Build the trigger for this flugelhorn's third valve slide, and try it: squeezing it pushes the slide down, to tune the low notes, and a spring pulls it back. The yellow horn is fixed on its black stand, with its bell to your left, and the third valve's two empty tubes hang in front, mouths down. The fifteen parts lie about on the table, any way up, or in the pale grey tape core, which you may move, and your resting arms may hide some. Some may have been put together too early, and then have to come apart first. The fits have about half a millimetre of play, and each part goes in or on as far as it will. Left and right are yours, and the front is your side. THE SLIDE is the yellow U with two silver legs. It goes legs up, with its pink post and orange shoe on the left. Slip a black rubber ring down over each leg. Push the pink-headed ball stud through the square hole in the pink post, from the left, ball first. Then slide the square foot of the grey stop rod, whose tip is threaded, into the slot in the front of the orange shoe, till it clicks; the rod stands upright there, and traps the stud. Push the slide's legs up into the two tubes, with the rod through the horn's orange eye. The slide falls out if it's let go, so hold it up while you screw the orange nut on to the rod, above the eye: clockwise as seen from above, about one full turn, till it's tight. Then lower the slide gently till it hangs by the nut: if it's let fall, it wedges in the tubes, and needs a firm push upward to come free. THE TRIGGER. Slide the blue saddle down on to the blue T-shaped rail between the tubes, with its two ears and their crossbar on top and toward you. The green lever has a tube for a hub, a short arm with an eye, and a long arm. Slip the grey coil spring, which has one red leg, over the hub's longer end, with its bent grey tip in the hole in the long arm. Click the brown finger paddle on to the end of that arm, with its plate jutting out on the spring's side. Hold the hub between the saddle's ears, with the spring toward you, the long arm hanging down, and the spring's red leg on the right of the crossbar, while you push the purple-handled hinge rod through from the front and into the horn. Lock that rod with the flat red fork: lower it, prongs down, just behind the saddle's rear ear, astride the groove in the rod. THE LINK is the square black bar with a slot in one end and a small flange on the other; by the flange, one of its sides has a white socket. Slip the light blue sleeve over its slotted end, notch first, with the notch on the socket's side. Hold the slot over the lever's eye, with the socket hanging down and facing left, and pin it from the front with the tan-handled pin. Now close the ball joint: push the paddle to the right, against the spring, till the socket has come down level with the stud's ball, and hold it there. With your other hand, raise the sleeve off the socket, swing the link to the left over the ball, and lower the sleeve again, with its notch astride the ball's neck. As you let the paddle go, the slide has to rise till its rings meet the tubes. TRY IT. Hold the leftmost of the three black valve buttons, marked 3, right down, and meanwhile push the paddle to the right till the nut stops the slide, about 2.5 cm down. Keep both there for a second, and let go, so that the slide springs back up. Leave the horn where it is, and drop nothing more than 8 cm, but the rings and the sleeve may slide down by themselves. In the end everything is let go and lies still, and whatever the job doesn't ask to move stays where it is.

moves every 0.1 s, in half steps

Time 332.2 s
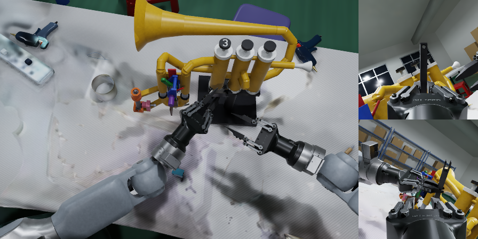C566 R529696333413498548542448574037e642655228 L529682353564481574573544448015e400693249

R465516472522478484500 L472456493
R465518472524476484500 L472456493
R463518472523476482500 L470456493
R465520474523476482500 L470456491
R465520472524476484500e485522519 L468458491
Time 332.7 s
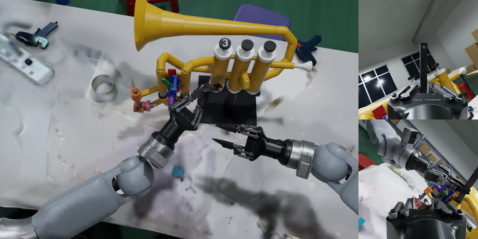C566 R520700326404504528516427566037e639658234 L521672351564481574573544448015e392685248

R465524474522478484500e483526519 L468458491
R465522476522478484500 L466460492
R467522475524476484500 L466460492
R470524477526476483500 L466462490
R470524477524478484500 L466462490
